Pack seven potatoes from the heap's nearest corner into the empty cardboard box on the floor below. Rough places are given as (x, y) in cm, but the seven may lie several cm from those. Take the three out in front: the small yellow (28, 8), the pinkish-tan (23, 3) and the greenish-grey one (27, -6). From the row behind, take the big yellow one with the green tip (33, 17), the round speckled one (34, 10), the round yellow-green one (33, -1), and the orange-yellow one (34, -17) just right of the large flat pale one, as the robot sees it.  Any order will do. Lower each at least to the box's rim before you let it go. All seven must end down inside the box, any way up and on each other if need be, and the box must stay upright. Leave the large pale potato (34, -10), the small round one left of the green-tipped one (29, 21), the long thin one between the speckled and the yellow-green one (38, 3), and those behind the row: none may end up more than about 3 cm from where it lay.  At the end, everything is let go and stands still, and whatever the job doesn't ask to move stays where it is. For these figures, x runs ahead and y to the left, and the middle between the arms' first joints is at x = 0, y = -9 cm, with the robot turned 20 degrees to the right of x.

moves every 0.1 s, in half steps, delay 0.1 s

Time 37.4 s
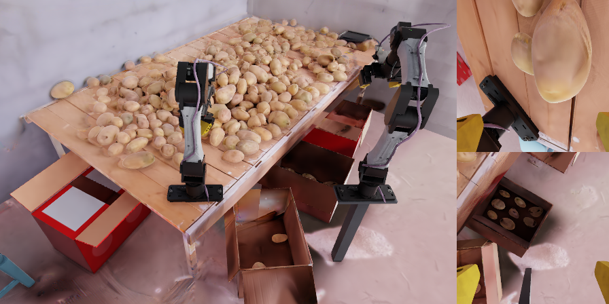C542 R635652508501590544600499500094 L463696491472585456557552564088

L481528531505494503500
L486526527505496503500
L490524526507498502500
L494522524507498502500
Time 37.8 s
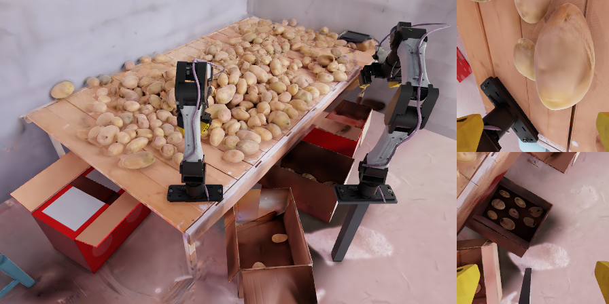C542 R635652508501590544600499500094 L461697492472585455556553564088

L495522525507498502500
L495524522507498502500
L495524522506498501500
L497522521507498502500
L498518523508500501500
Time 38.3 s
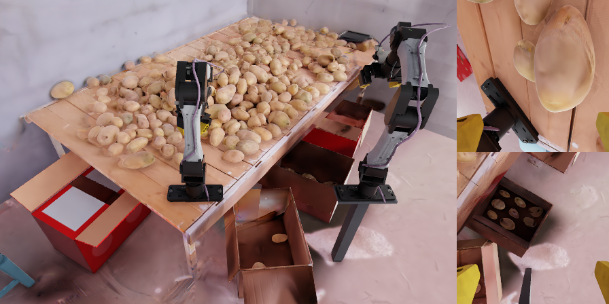C542 R635652508501590544600499500094 L461698492472583453555554563088

L501514523511500501500
L501512523513500500500
L501512523513500500500
L501512520510500500500
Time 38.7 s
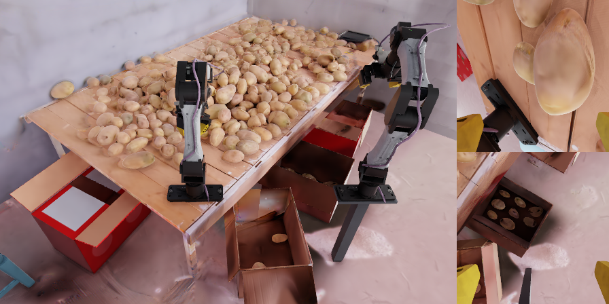C542 R635652508501590544600499500094 L460699493471584454555554564088

L501508514507500499500
L501504507
hold
hold
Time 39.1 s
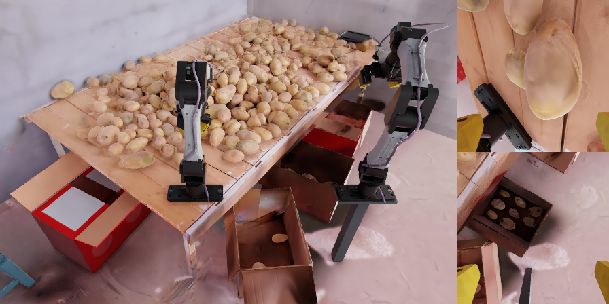C542 R635652508501590544600499500094 L460700495472586457555551566088

hold
hold
L496528493504498499500
L494554489510498500500
L492570484513498500500
